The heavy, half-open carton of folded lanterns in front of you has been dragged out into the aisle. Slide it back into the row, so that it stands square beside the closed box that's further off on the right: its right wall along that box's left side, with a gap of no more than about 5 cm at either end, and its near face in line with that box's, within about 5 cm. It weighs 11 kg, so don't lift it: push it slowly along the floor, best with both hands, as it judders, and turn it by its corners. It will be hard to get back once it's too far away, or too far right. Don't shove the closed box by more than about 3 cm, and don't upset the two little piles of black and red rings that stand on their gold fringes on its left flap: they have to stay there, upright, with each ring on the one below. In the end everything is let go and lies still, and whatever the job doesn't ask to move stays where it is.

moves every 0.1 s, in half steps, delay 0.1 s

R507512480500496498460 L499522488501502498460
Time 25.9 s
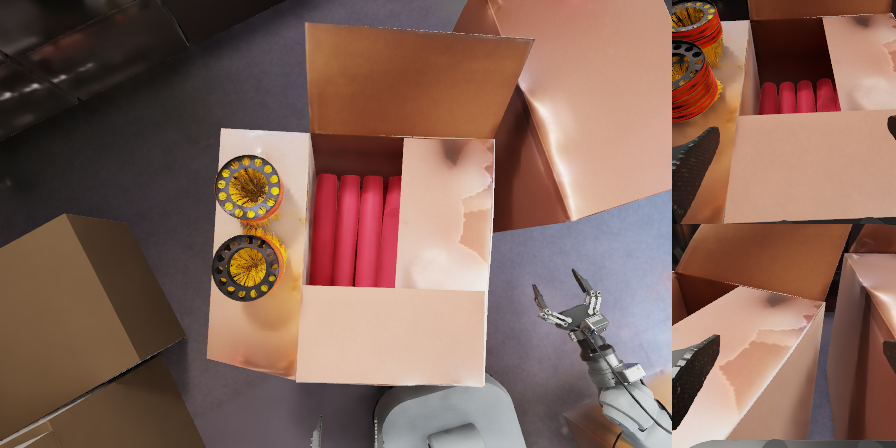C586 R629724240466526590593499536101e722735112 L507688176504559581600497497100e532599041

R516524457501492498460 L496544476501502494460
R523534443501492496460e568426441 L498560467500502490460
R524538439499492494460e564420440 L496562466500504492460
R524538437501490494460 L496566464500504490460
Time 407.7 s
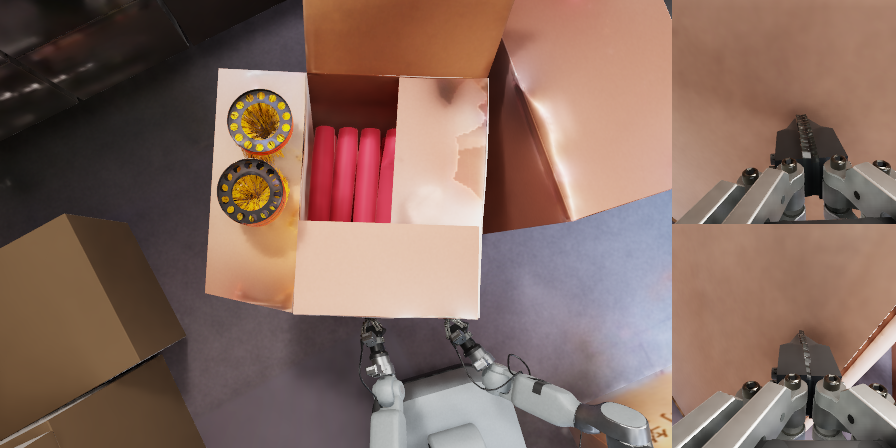C586 R595847205448534579571467562000e690751132 L527844207479539590584460537000e535757070

R561466599510516500500 L541434560518506498500
R563466602512516497500 L543432562518506498500
R565464602512518497500 L543432562516506500500
R563464602512518497500e511490512 L543432562516508500500
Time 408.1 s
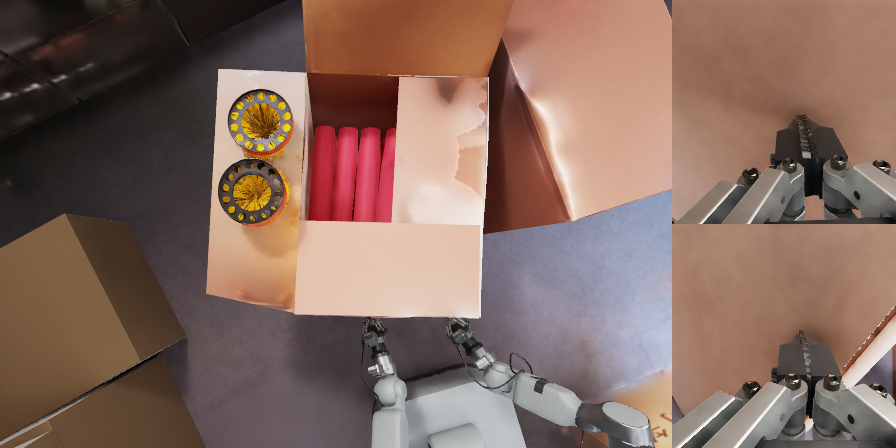C586 R596847206448534578571466562000e691751133 L529844207478539589583460538000e536757071

R561464599510516500500 L539434561516506498500
R561464601510518500500 L541434560516506498500
R563464602510518500500 L543434562516506498500
R566464604512518499500 L546432563516508498500
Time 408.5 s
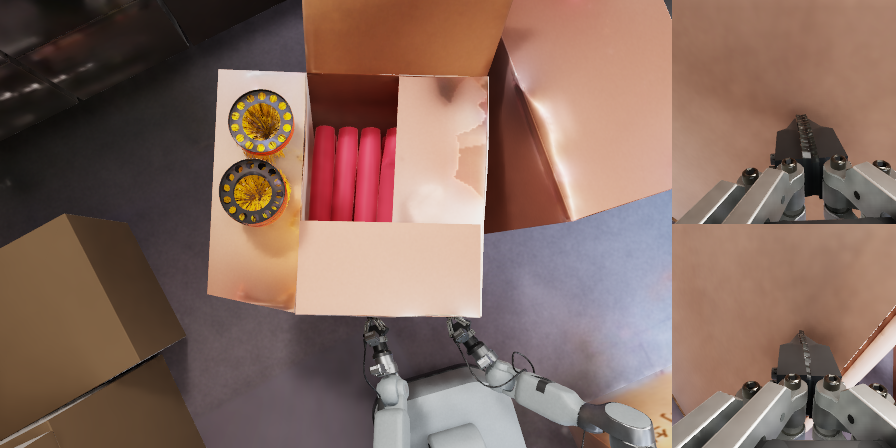C586 R597847207446534577570467564000e692750132 L529844207477539589583460539000e536758071

R569464607512518499500 L548432563518508498500
R571464607512518499500 L550432564518508498500
R500500500500500500500 L500500500500500500500
R500500500500500500500 L500500500500500500500
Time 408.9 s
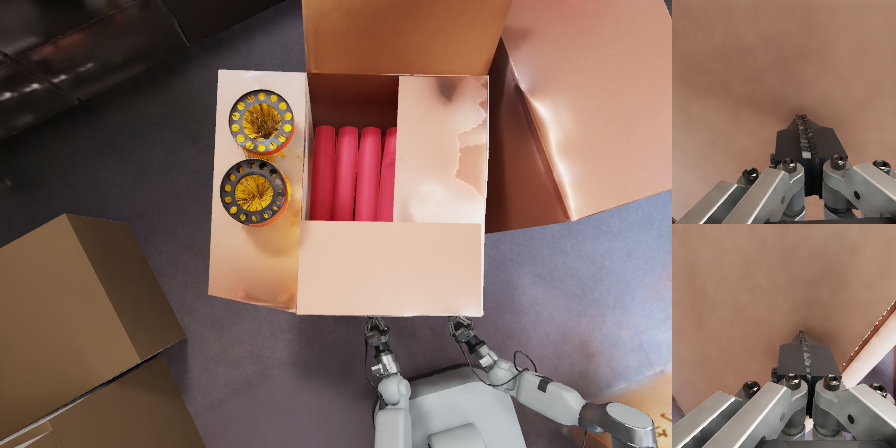C586 R598847207445534577569467564000e693750132 L530844208476539589583460539000e537758071

R499498506 L495492505
R499498504 L495494503
R499498506 L497494503
R499498506 L497494505
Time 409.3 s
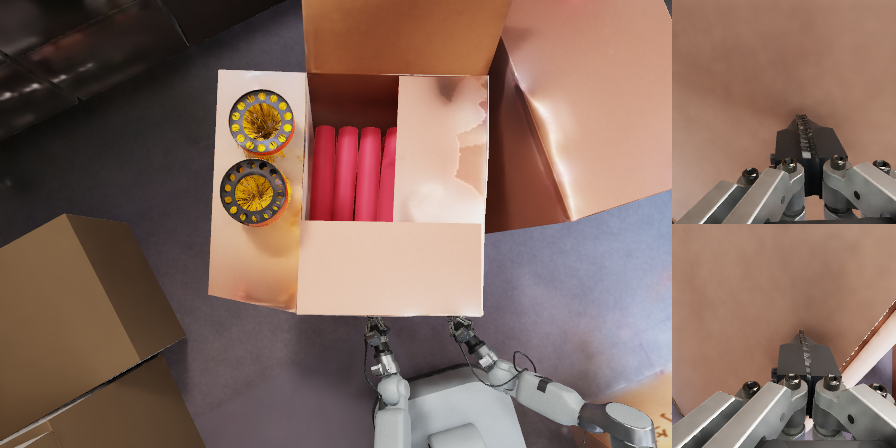C586 R598847207446533577570466563000e692750132 L530844208477539589583459539000e537758071

R499498506 L497494505
R498500499 L495500497
R496504493 L494506491
R495504489 L495510487
R497506488 L496516484
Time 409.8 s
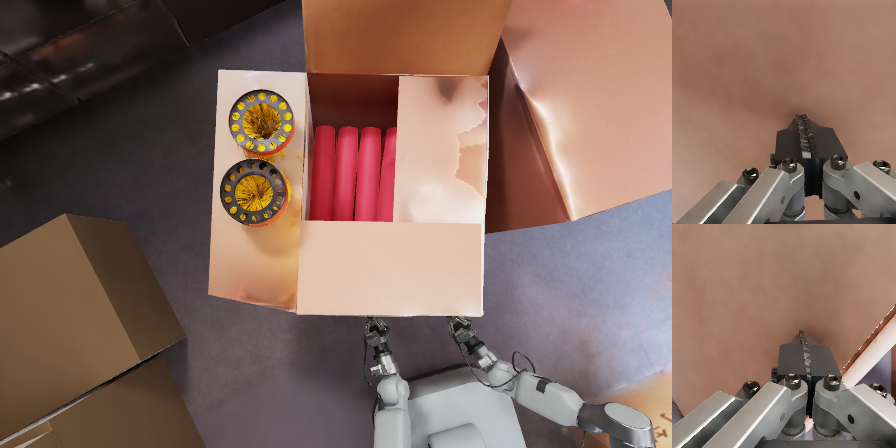C586 R597847206447533578570466563000e692751132 L529844207477538590583459538000e537758071

R497506488 L499516486
R497504486 L499514486
R497504486 L499514486
R498504490 L499512488
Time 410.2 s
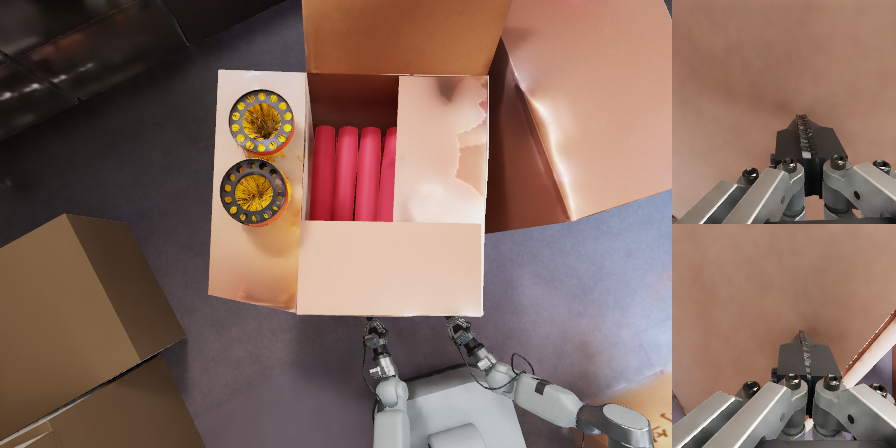C586 R597848204447533578570466563000e691751131 L529846205477538590583459538000e537758070

R497502495 L501510494
L503506497
L501504498
hold
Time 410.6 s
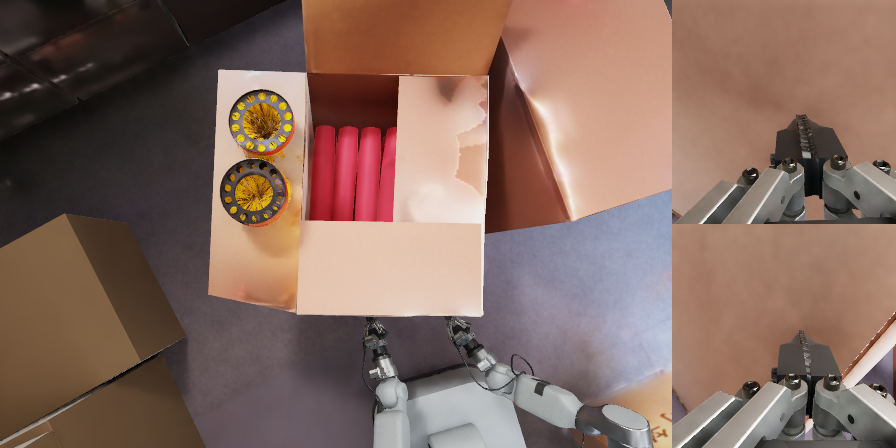C586 R597848204446533578570466563000e691751131 L529847204477538590583459538000e537758070

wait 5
R495494505 L498496509
R491490513 L496490517
R496488519498500500500 L499484523
R506490523496500501500 L505480521500502502500
R514492523 L510480518
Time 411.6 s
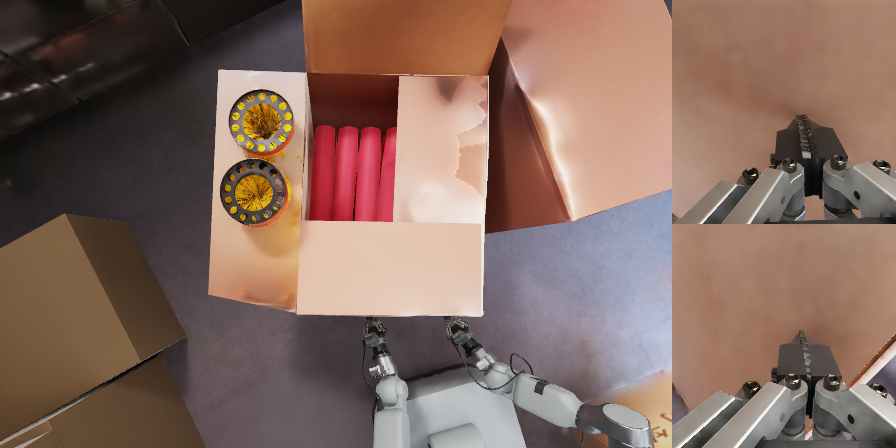C586 R596847205446535577570468564000e692751132 L529845207477538589583460539000e537758071

R511492522 L510482518
R521488538504506501500 L514476523504504501500
R532480556508510500500 L522464534510506500500
R542474572510514498500 L529450544512508499500
